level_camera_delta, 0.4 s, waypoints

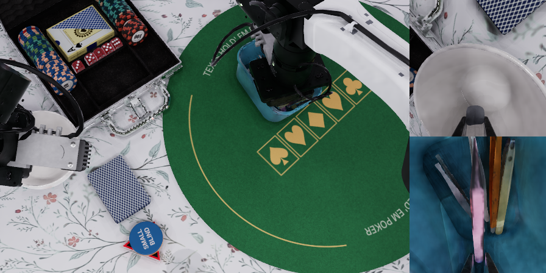R 164 829 387, 6 100 -6, 96 -5 28, 12. L -213 817 295, 19 94 28, -10 30 -95, 17. Camera 879, 5 93 36, 100 -5 0

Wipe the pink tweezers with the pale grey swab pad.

R501502506502501498512 L500500500500500500499
